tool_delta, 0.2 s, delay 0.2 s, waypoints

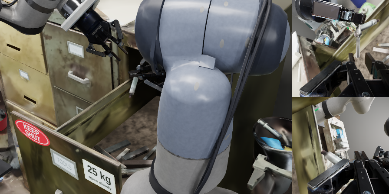R -36 533 939, -95 27 16, -19 -91 38, 7. L -76 515 1025, 71 60 -37, -71 64 -30, 26. Camera 1983, 0 55 84, 100 0 0

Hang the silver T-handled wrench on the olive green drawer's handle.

R499499500500500499494 L502510544503499499501
